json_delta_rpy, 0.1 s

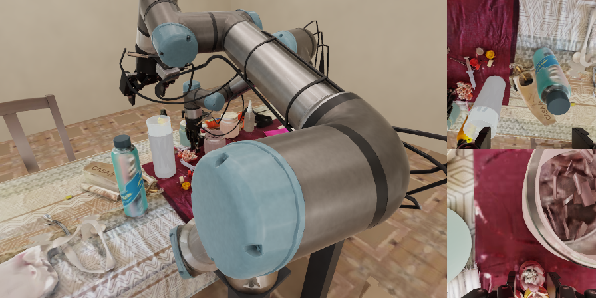R 620 -3 33, 0 0 -100, -100 8 0, 39. L 371 314 425, 47 -1 -88, -3 100 -2, 87. Camera -324 626 688, 66 -56 -50, -65 -76 0

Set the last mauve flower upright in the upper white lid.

{"right": {"position": {"x": -0.2, "y": -0.4, "z": -0.5}, "grip": 0.43}}
